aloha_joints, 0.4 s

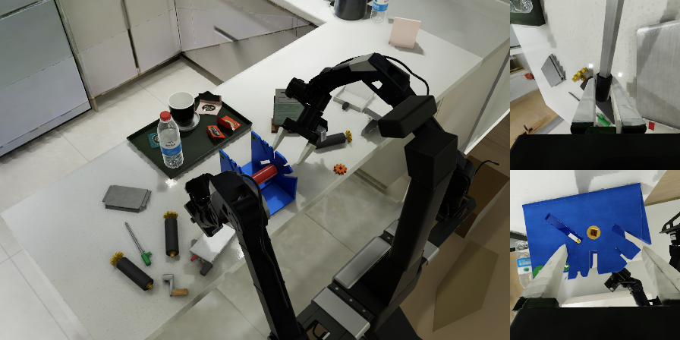R joints 16 138 -103 42 45 117, 405 -83 109, -7 74 -67, -99 5 16, 98. L joints -15 121 -52 -18 4 76, 433 238 71, 59 -9 -80, -81 -6 -59, 19. Camera -235 649 1148, 48 -45 -75, -69 -73 0
[-0.253, 2.111, -0.915, -0.315, 0.077, 1.332, 0.19, 0.276, 2.406, -1.797, 0.731, 0.784, 2.046, 0.99]

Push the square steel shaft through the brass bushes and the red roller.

[-0.307, 2.104, -0.958, -0.248, 0.124, 1.315, 0.03, 0.276, 2.406, -1.797, 0.731, 0.784, 2.046, 1.00]
